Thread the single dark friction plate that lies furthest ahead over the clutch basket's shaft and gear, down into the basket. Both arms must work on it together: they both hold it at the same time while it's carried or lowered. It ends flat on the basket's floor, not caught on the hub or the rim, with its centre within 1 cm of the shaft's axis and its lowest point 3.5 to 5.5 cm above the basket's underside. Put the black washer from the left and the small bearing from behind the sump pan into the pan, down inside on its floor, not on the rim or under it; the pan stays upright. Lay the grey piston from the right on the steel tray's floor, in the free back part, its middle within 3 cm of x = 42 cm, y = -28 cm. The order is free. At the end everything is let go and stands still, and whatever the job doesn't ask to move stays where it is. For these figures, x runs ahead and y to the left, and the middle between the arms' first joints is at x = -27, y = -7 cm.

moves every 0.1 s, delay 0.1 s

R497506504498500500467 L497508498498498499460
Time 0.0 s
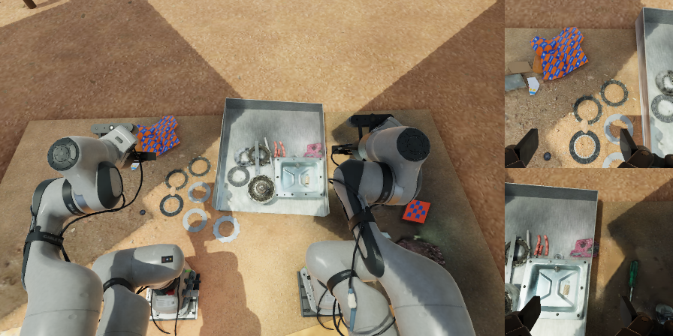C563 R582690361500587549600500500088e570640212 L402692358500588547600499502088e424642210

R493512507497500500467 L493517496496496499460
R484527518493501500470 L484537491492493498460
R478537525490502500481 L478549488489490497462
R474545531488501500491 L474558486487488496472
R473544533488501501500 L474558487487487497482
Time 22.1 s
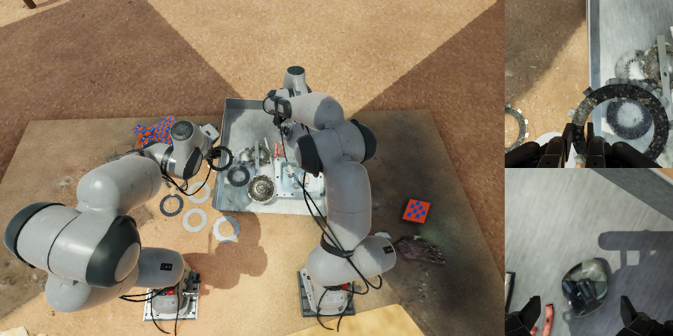C563 R542762446499600500590500544089e556649338 L455740382505595531600497493020e422615268

R488472478492494505460 L525497474508496499490
R485475474487488510460 L524496476508496499490
R480477467483485515460 L522495478508497499490
R474478461483484515460 L519497479508497499490
R468480456482483515460 L512499486505498499490
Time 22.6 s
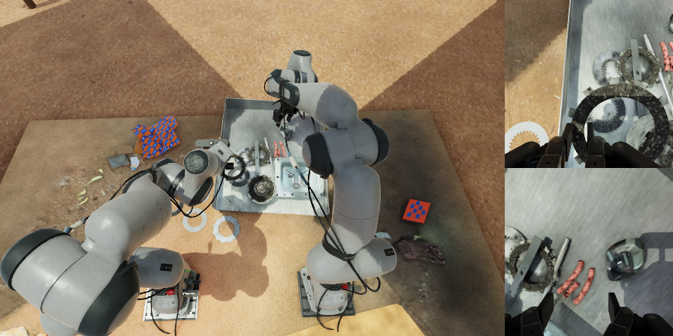C563 R532748430483596476576528559054e560644335 L467738370506589545600494498020e424617255

R469480457483484515469 L507499492503498500490
R472480457482484515480 L501499498
R473481457482484515490
R471480458482483515500
R471480458483484515500
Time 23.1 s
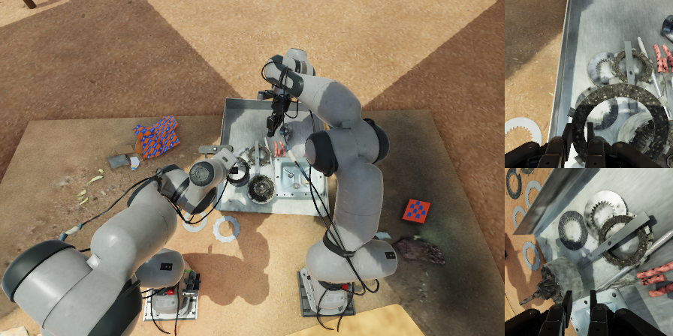C563 R514735404471573437538569562023e561649339 L469738368506588547600494499020e426618250

R471481459483484515500
R470482460483484515500
R469488469485486511500
R470494478488489508500
R465498483494495504500
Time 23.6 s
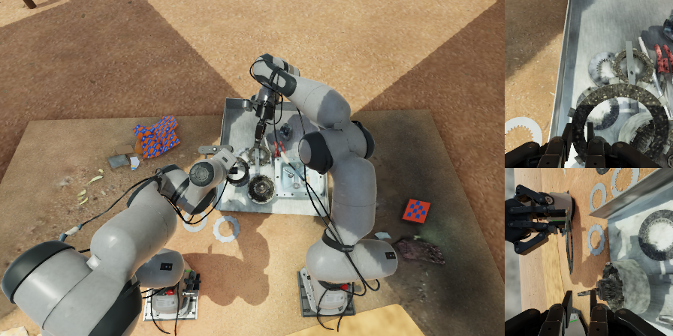C563 R497728386476547415507588547023e557657343 L469738368505588547600494499020e426618250

R461500485
R468502490
R477504493
R491505499
R498503501
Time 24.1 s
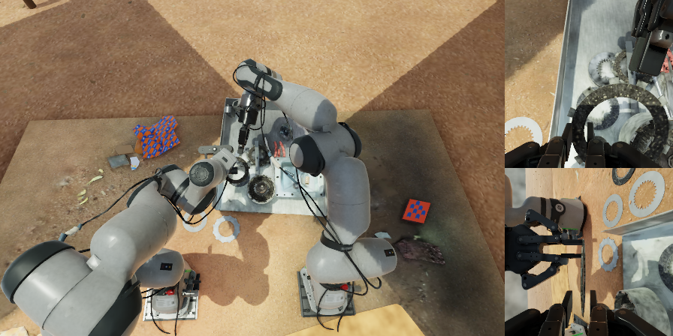C563 R485729382476547415506588547023e552659344 L469738368505588547600494499020e426618250

hold
hold
hold
hold
hold
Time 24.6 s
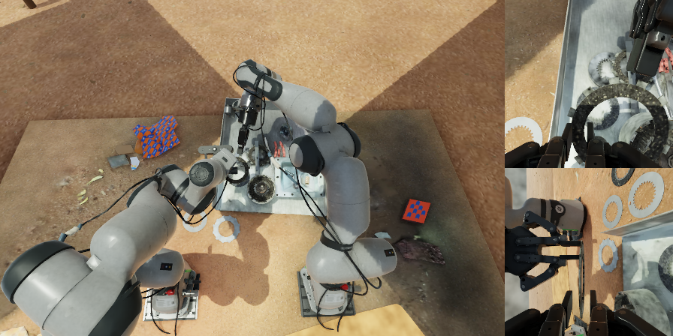C563 R485729382476547415507588547023e552659344 L469738368505588547600494499020e426618250

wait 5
R499501496
R498503492
R496505487
R495505486
R496504487
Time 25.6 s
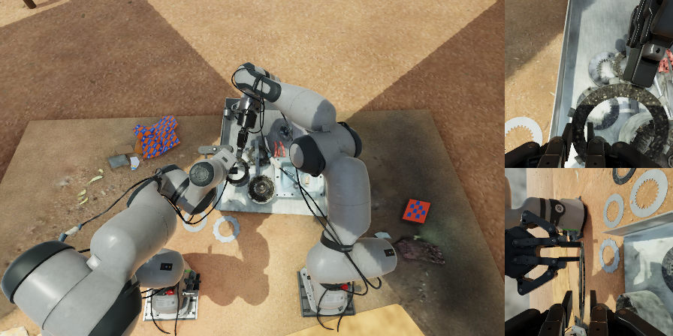C563 R484730378476547415507588547023e552657343 L469738368505588547600494499020e426618250

R497504489
R499502494501500501476
R500501497501500501476
R500499500500500500479
R500500499500500500490
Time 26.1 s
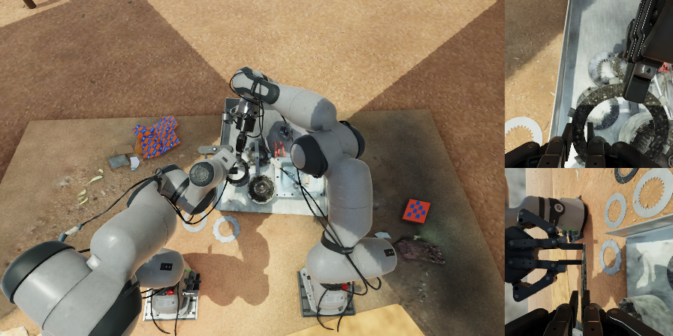C563 R483731376476548415507588548004e552654341 L469737368505588547600494499020e426618250

hold
hold
hold
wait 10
R504500497 L504500498
R507500494 L507501496
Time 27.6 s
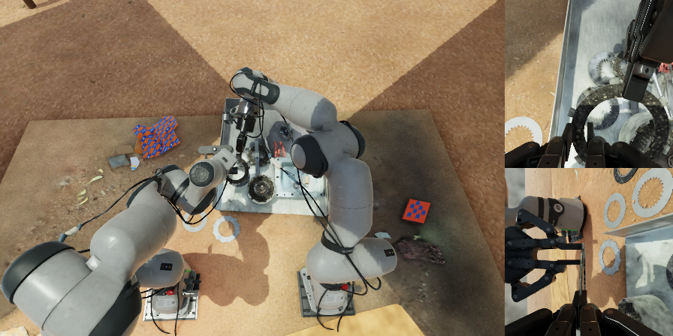C563 R483731376476548415507588548004e553652340 L469737367505588547600494499020e426618249

R517500488 L517501489
R523500483 L523501484
R529500478 L530500479
R531501476 L531501477
R532502476 L532502477
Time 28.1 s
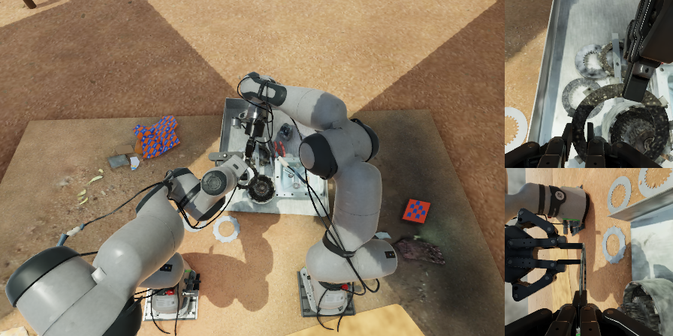C563 R496732367476547415507588547004e558644334 L482738359506588547600494499020e428619246

R532502477 L532502477
R525507483 L526508484
R520512489 L520513489
R510519498 L510520499
R506521503 L506521504
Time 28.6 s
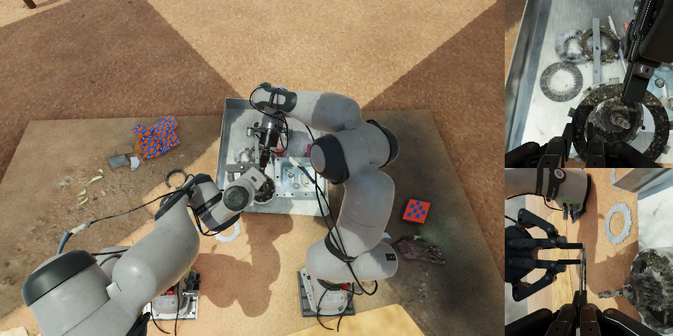C563 R508738359476548415507588547004e562638330 L494744351506588547600494499020e434621246

R501521507 L502522507
R501521507 L501521507
R500515507 L501516507
R501511505 L501512506
R501504503 L501505503
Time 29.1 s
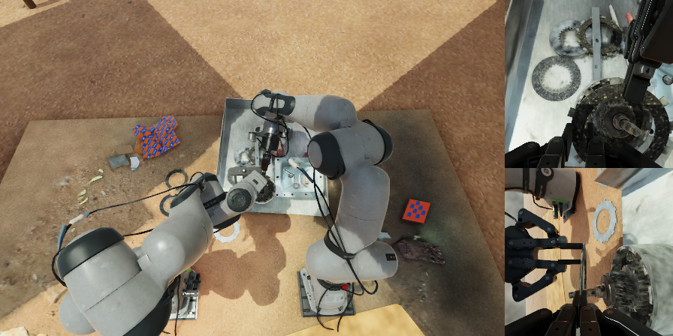C563 R508746362476548415507588548004e562641333 L495752354506588547600494499020e441620253

hold
hold
hold
hold
L500499501500500500514
L500499500500500500510
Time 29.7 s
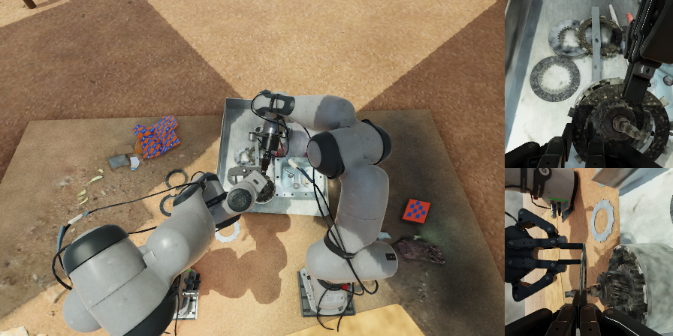C563 R509746362476548415507588548004e562642334 L495753354506588547600494499020e442621254

L499500500500500500510
R501504504
R502504503
R501502501
R500502501
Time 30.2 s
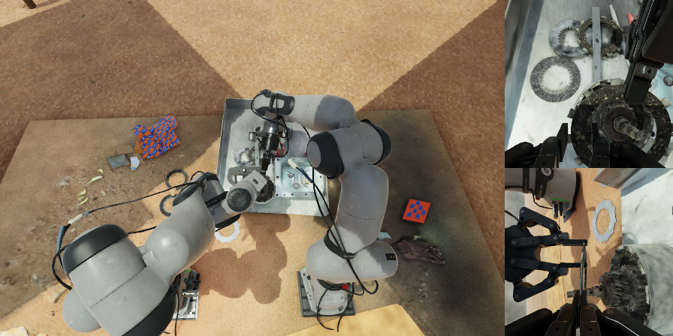C563 R508746361476547415506588547004e562642334 L494753354506588547600494499030e442621254

R500502501
R500502501
R500502501
R500502501
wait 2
R501506501505500499496 L500494497
R503511502510501498496 L500488494
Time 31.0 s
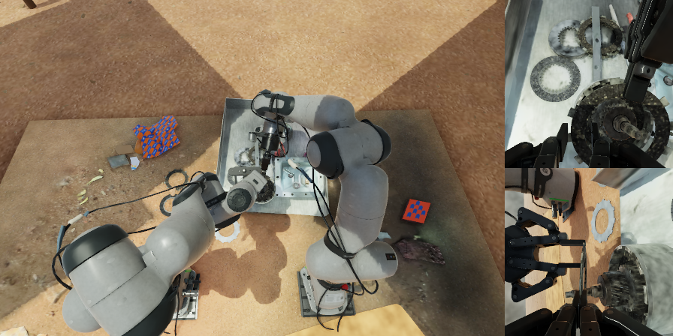C563 R508747362476549416507587549004e561641333 L495752354506588547600494499030e439620253

R503513500511501497496 L494480491498501499500
R503513499509501498496 L488476491496501498500
R502514502505500499496 L476481497489504493520
R502513503 L470486503484507489520
R501509503 L463490507480508487517e439491526
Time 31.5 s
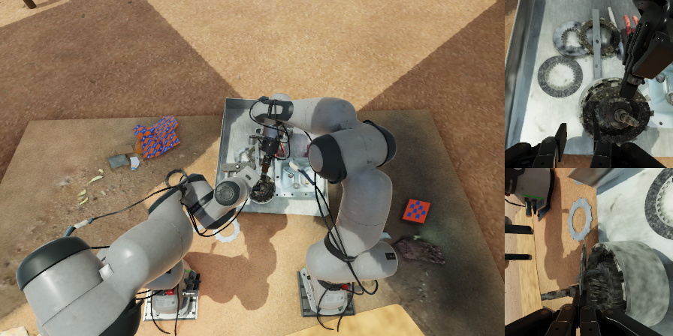C563 R510754363477560424510579560004e561638329 L488742352513591539599487496042e424618250

R500508503 L460489507478509485508e441495522
R501506502 L467489504481509486500e452499514
R501506502 L474490503484508488500e465501509
R501503502 L488495501491504493500
hold
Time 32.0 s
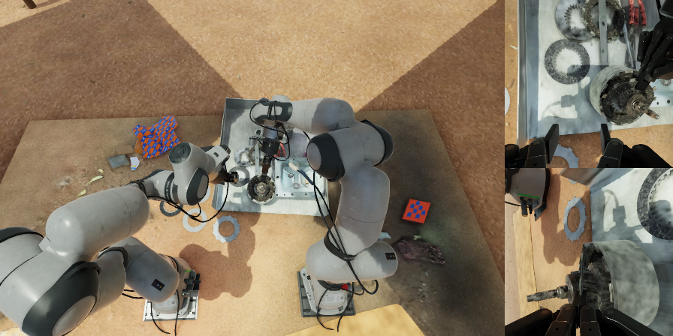C563 R510757364477560424510579560004e561640331 L474738355532594514595469492050e407616257

R500499500500500500514 L505501498
R500499500500500500508
R501500499500500500508 L498500501
R501500500
R502496504
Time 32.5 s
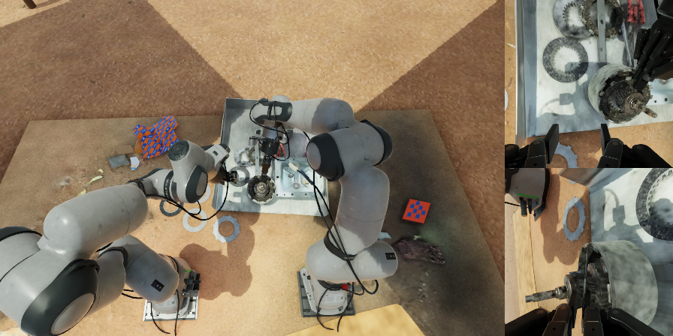C563 R509757365477561424510579560012e561640332 L475738354531594514595470492050e407616257

R503492509
R505488513
R505488513
R505482515499500500540
R505476516499500500540
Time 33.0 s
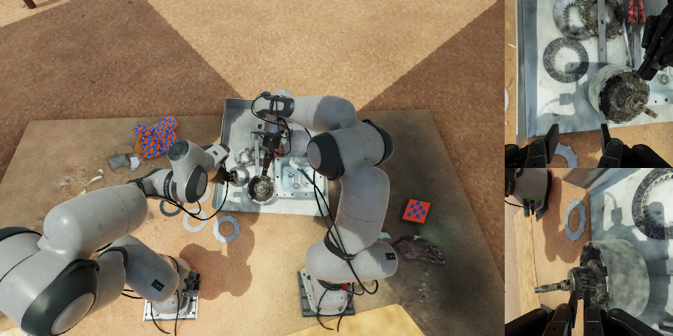C563 R511751370477561424510579560014e562640332 L475738354531594514595470492050e407616257

R506466520500500500540
R507462521500500500535
R506468516500500499525
R505478511499500499516
R502493503499500500506
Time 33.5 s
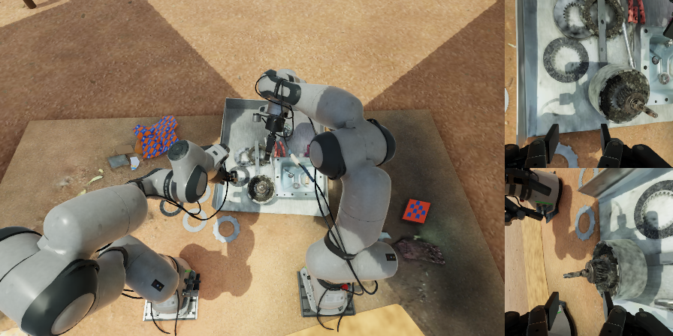C563 R514735379477561424510579560060e563640332 L475738354531594514595470492050e407616257

hold
hold
hold
hold
hold
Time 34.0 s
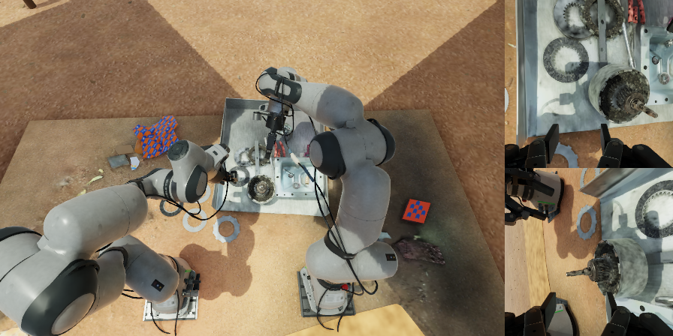C563 R514735380477560424510580560060e563641333 L475738354531594514595470492050e407616257

hold
hold
hold
hold
hold
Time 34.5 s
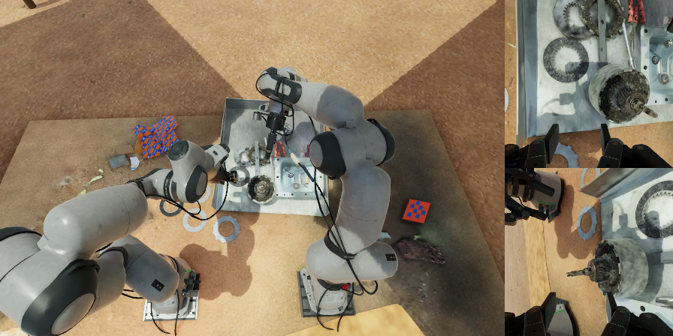C563 R514735379477560424510580560060e563641333 L475738354531594514595470492050e407616257

hold
hold
hold
hold
hold
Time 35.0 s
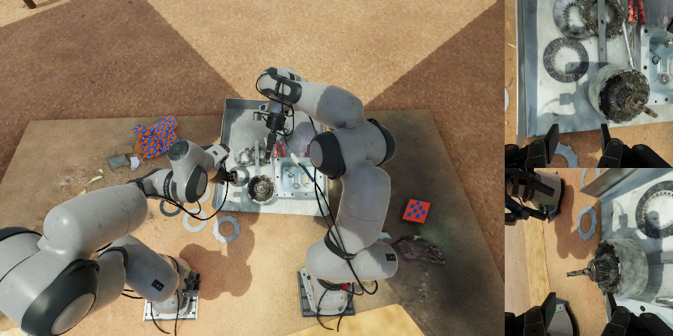C563 R514735379477560424510580560060e563641333 L475738354531594514595470492050e407616257

done
